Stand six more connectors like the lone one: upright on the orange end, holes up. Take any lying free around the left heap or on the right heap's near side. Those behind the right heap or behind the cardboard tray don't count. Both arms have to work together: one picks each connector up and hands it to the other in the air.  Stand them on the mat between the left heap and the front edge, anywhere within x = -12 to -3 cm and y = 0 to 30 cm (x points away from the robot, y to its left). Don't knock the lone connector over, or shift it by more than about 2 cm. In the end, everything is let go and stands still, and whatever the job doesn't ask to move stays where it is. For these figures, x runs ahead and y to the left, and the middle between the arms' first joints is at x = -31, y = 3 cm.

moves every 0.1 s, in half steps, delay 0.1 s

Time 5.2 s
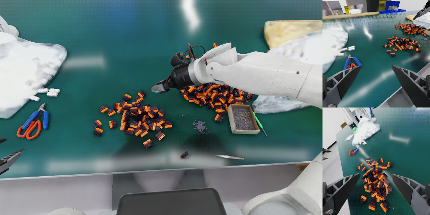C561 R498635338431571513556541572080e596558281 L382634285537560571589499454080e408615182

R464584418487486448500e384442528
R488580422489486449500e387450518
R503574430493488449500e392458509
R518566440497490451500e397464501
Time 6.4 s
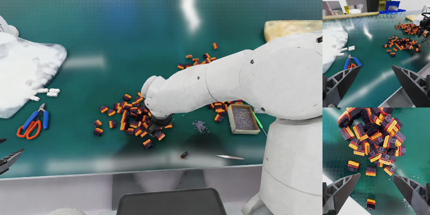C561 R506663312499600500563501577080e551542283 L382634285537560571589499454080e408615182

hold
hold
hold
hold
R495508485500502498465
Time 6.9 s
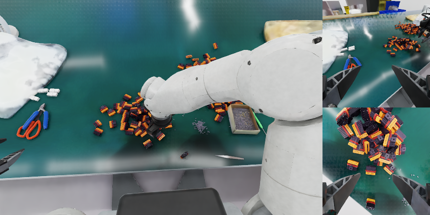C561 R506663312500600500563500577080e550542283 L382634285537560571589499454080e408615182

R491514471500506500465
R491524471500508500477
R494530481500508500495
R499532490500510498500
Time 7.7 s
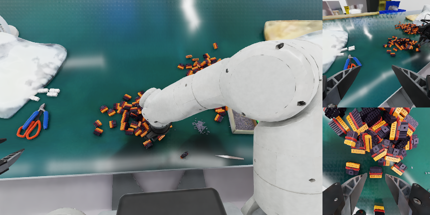C561 R505672307500600501571500570045e545545285 L382634285537560571589499454080e408615182

R500514498e510516515
R500514500e512518515
R496510498
R496508500
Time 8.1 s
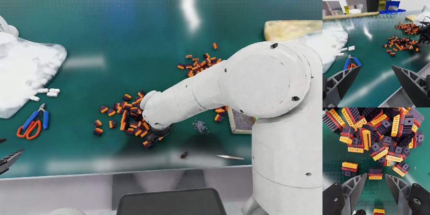C561 R505675306501600500571499570045e546547287 L382634285537560571589499454080e408615182

R496508502
R498510502
R498512502e509516513
R500508500e511514511
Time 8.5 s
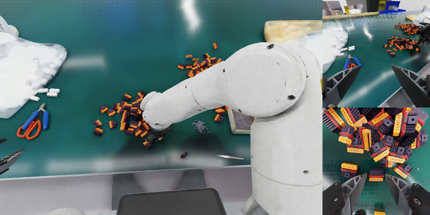C561 R505676307501600501571499570045e546548288 L382634285537560571589499454080e408615182

R496504498
hold
hold
hold
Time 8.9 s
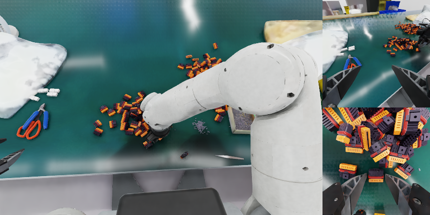C561 R505677307500600500571500570045e547550289 L382634285537560571589499454080e408615182

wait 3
R500500500500502500480 L500500500500500500460
R500500500500502500480 L500500500500500500460
R500500500500500500488 L500500500500500500463
R500500500500500500494 L500500500500500500483e498490496
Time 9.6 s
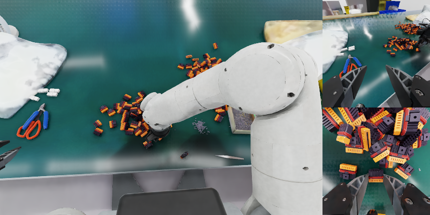C561 R505677307500600501571499570032e547550289 L382634285537560571589499454038e408614182

R500500500500500500494 L500500500500500500493e498490496
R500500500500500500494
R500500500500500500504
hold
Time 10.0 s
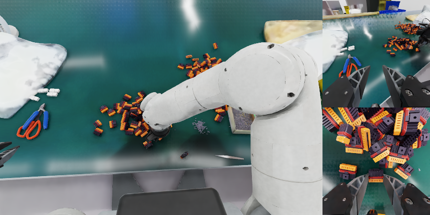C561 R505677307500600501571499570032e548549288 L382634285537560571589499454031e408614182

R500482500
R500464500
R486448495502498504500
R473442487503496506500
R471454487503494506500
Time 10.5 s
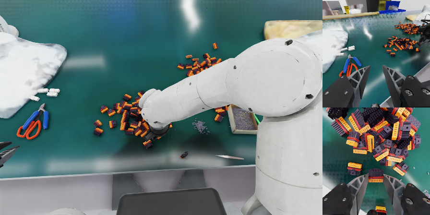C561 R502668305497600501571501571032e549545286 L382634285537560571589499454031e408614182

R477468490505492507500
R489486493504496502500e512496499
R496494496e510502503
R502502498
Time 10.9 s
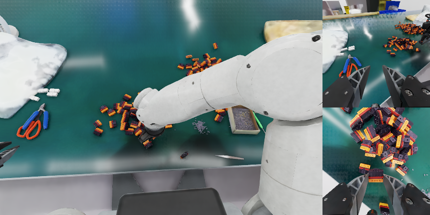C561 R498664304495600504569501573032e550542284 L382634285537560571589499454031e408613182

R502502498
hold
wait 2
L505500507500502498500e498500504
L524496525502506496500e489498511
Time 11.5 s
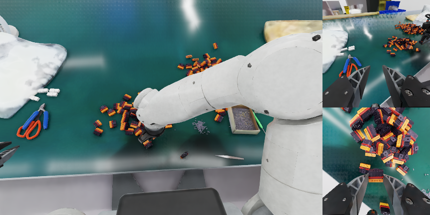C561 R499665304495600503569501573032e551543284 L382633286538560571589499454031e407613183

L549496547503514490500e479496524
L579494569503522486500e470492537
L604492581502526482500e461488550
L628490584498530478500e458482560
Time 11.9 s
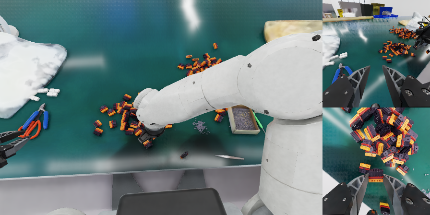C561 R499665304495600503569501573032e551543284 L396631298552553567582492443031e402611190

L647492578492534477500e455476570
L658498567488534477500e456468578
L666504551482534476500e459460582
L664516529472532479500e463450587
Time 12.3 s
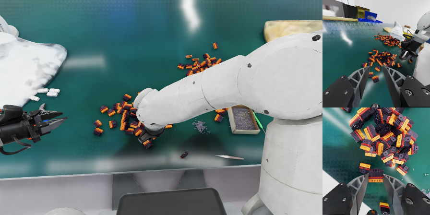C561 R499665304495600503569501573032e551543284 L427630313574546549564474428031e393604204

L656526508465530484500e469440589
L642538489459526490500e477434588
L622550470452520495500e485426585
L597560456449514503500e496422580
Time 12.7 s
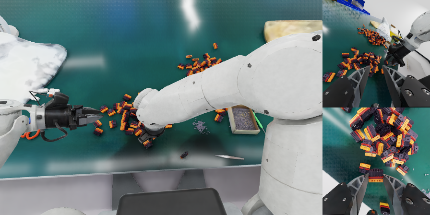C561 R499665304495600503569501573032e551543284 L455635313585548523548448429031e389592221

L572572443447510509500e504420575
L541572438448504517500e511414566
L513568437450498521500e518414556
L493564435451492523500e523420547
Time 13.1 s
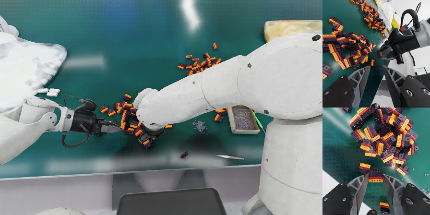C561 R499665304495600503569501573032e551543284 L466649302581559501552430451031e390576235

L476558439457490526500e526426539
L466546444463490524500e527434531
L461536452467488523500e526444523
L462528460474488521500e522454516
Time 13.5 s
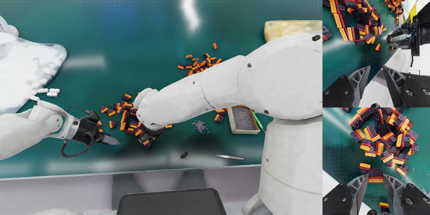C561 R499665304495600503569501573032e551543284 L460659291570570489567430476031e395563242

L471518469482492516500e519466510
L482510480489496509500e512480505
L493504491e504492500
L496502496
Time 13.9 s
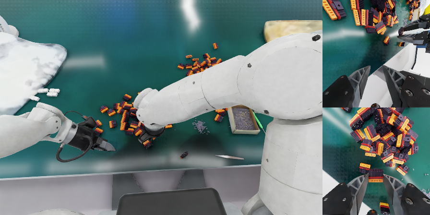C561 R499665304495600503569501573032e551543284 L456661287565574486573433484031e398558244

L498500498
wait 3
R485500492501494506500
R468500483505490513500
R453498473508484519500
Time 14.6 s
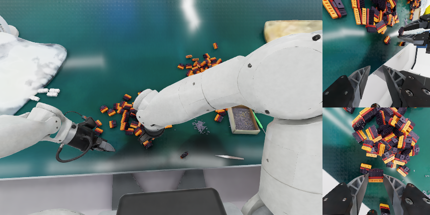C561 R496665303491599505566502575032e551543284 L456661287565574486573433484031e398557244

R449498471512480523500
R447502470512480523500
R449504471512480523500
R449510469512480523500
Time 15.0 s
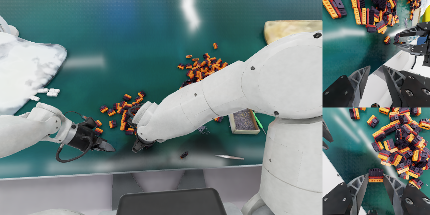C561 R485665298474596512554504584032e552544285 L456661287565574486573433485031e398557244

R451514467510480523500
R451518467510480523500
R449518467510480523500
R451520465510480521500
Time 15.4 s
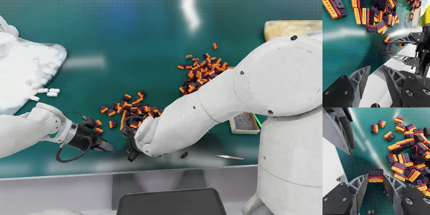C561 R474667292455588515540505592032e549547287 L456661287565574486573433485031e398557244

R453520467512480521500
R461514472512478521500
R466510476510478521500
R467494487507486515500
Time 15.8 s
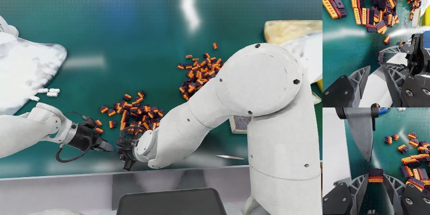C561 R465669288439578515525501597032e545551289 L456661287565574486573433485031e398557244

R465482492505490511500
R464472502503494506500
R471470507
R483480506
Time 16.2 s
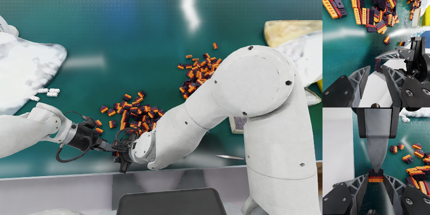C561 R459665287436575513521501598032e544552289 L456661287565574486573433485031e398557244

R491490505
R498498504
R498498504
R498498504
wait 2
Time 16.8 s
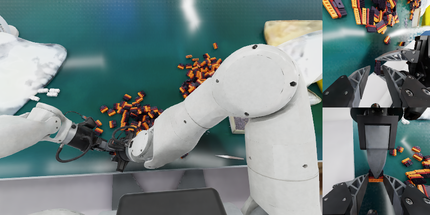C561 R458664287435575513521500598032e544551289 L456661287565574486573433485031e398557244

hold
hold
L502498500500500500477
L506496499500500500477
L506496499500500500488
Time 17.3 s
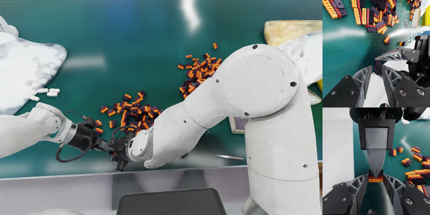C561 R458664287435575514521500598032e544551289 L457661287566574486573433485014e398557244

L502498498500500500495e509486507
L502498500500500500495e509486507
L502500498500500500495
hold
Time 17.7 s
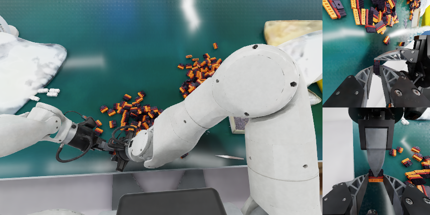C561 R458664287435575514521500598032e544551289 L456661287565575486573433484014e399556245

hold
R500500498500500500514
R500500498500500500513
R510488501500500500509
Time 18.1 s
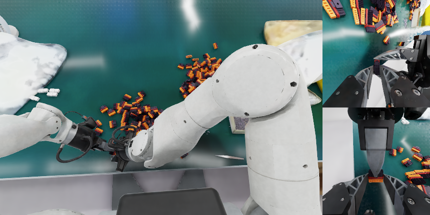C561 R458664287435575514521500598043e545550288 L457661287565574486573433484014e399556245

R518478502
R523470514502494500500
R522468524504488498500
R520472538506478497500
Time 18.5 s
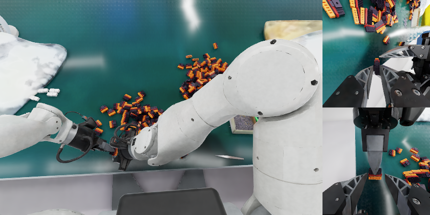C561 R462659288435575510516500599044e549547287 L457661287565574486573433484014e399556245

R514474544506468497500
R511476551508466497500
R511478549508466497500
R511480547508466497500
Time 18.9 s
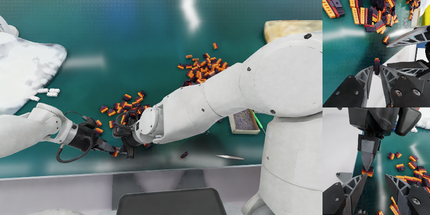C561 R464655295436577496489496599044e552544285 L457661287565574486573433484014e399556245

R511480549508466497500
R509480547508466497500
R509482547508464497500
R510484543507464495500
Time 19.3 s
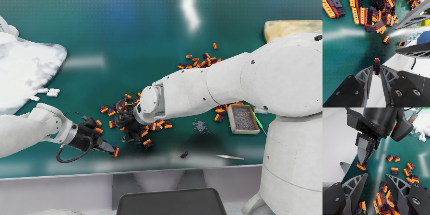C561 R466651304441579484463491592044e552544286 L457661287565574486573433484014e399556245

R510484543507466495500
R508484543506464497500
R510486541506464497500
R514490542509464495500
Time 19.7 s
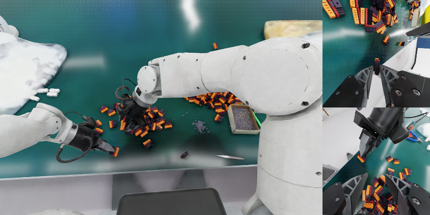C561 R468647311449581472440489579044e550547287 L457661287565574486573433484014e399556245

R516494538509464495500
R520510516507464495500
R527524495505464494500
R528532479505464494500
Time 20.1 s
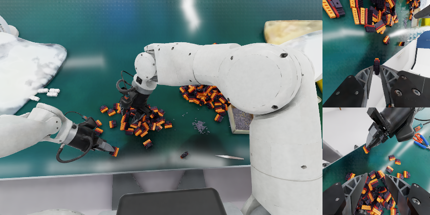C561 R473648315460585465420488559044e546551289 L457661287565574486573433484014e399556245

R525532476506464497500
R525532472507462495500
R525532472505462494500
R525530472505464494500
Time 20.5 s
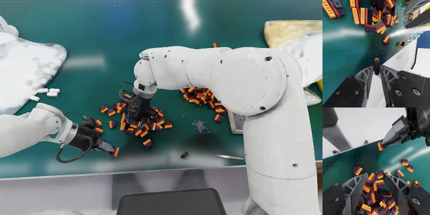C561 R478654310473587460407488535044e543553290 L457661287565574486573433484014e399556245

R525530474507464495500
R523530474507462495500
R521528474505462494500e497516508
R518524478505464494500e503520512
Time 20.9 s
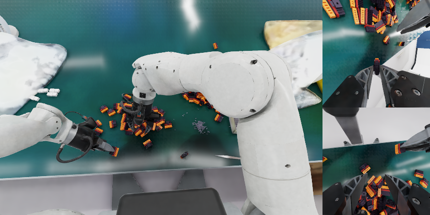C561 R483659306488591459401491508044e540554290 L457661287565574486573433484014e399556245

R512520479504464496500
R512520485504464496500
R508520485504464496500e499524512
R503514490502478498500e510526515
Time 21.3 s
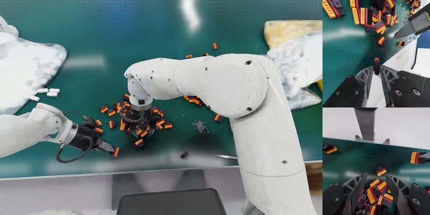C561 R486663303502592462402494481044e540558291 L457661287565574486573433484014e399556245

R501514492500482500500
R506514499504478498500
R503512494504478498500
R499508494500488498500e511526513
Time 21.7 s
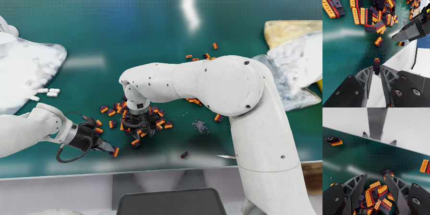C561 R487665303508593465406496467044e540561293 L457661287565574486573433484014e399556245

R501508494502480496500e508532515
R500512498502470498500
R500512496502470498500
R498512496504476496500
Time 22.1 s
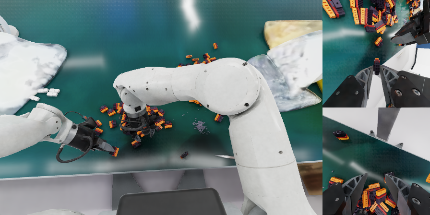C561 R488667302516594469413499451044e540565295 L457661287565574486573433484014e399556245

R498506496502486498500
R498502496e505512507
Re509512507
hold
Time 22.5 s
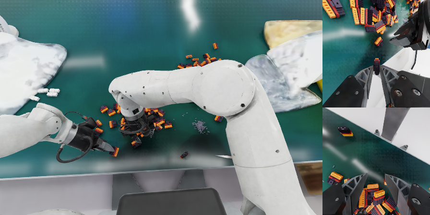C561 R487668302519594471416500445044e539566295 L457661287565574486573433484014e399556245

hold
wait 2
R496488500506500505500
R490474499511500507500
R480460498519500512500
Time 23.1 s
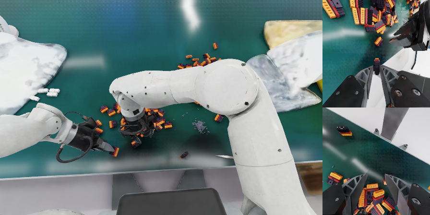C561 R487666301516595474416500446044e541565295 L457661287565574486573433484014e399556245

R470456499524502517500
R464458496526500517500e529464491
R464462496526500517500e521468488
R471472493521500514500
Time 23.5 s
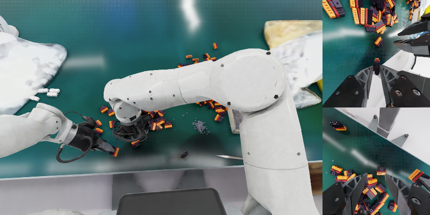C561 R479659301504600492415500447044e545558293 L457661287565574486573433484014e399556245

R478478496517498510500
R490488499510498505500
R498494498
hold
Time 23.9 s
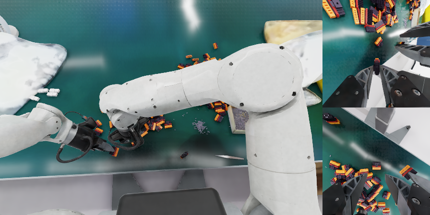C561 R477656300500600500416500446044e547555292 L457661287565574486573433484014e399556245

hold
hold
R498510500 L490502499501500506490
R498522500 L482506496503500510490
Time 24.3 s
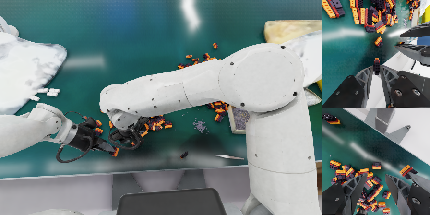C561 R476656301500600500416500446044e547555292 L456661287564575486574434484014e399555244

R500530496 L481508494505500515504
R500530496 L481508494504500519500e527460507
R498530496 L483506494504500521500e533456511
R498532496 L479508490504502523500
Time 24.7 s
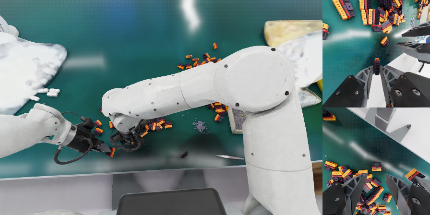C561 R476662300500600500416500446044e546558293 L452663286554583489581445483014e403550244

R498530498 L483508490502502520500
R500528498 L485506492502500518500
R500520498 L490504495503500512500
R500516498 L492502495503500514500
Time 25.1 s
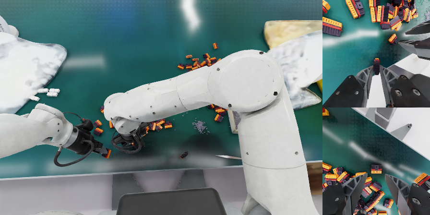C561 R476666300500600500416500446044e544560294 L448664285544590491588456482014e407544245

R498514498 L490504495504500519500
R500514498 L492504495504502521500
R500514498 L494504495504502521500
R500514500 L494504495504502521500
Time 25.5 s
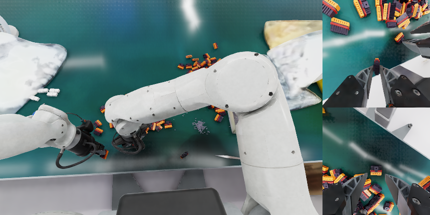C561 R476669300500600500416500446044e544562294 L446665285530595494593469481014e411540246

R498514500500502500500 L495506493504502521500
R498514500 L496508496504502521500
R500514498 L498510496504502521500
R500514498 L501512494504502519500
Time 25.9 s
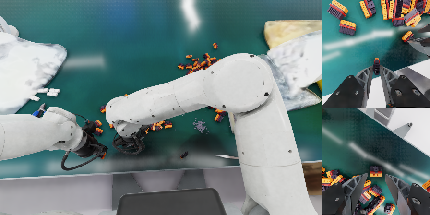C561 R476671300499600500415500447044e543563295 L444667285515599497597484481014e416537249

R500514498 L503512494502502518500
R500510500e488498497 L503508494501502512500
R500508500e488496497 L502506496501504510500
R500506502 L500508496501502512500
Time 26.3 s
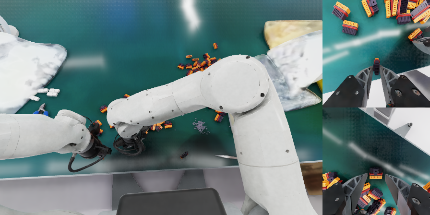C561 R476673300499600500415499447044e542564295 L444668285505600500598495480014e421536253

R500508500 L503508494501502510500
R500510500 L505508494499502506500
R500510500 L504508496
R500510500 L502508498
